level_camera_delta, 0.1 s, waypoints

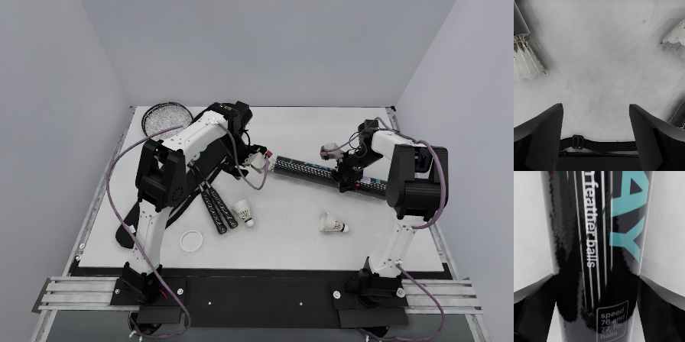R 295 825 526, -42 90 12, 26 0 97, 68. L -46 769 539, 42 89 -18, -58 11 -81, 67. Camera 854, -1 82 57, 100 1 0

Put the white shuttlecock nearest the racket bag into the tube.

R500500500500500500472 L493484432498527512505
